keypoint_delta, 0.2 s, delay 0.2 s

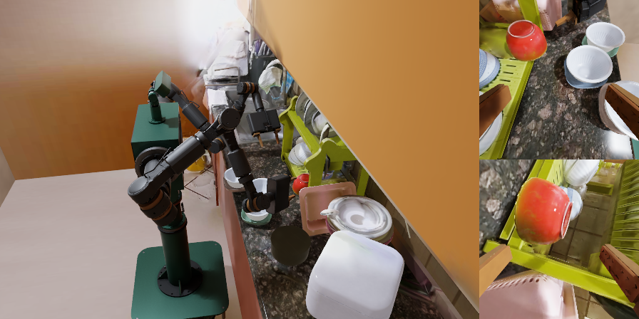R 223 940 1165, 69 25 68, 3 -95 31, 72. L 139 869 1405, 25 66 -71, -95 2 -32, 72. Camera 1066, 0 57 83, 100 0 0

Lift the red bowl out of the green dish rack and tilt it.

R528568503470460559469442509 L488490563468473486475477457
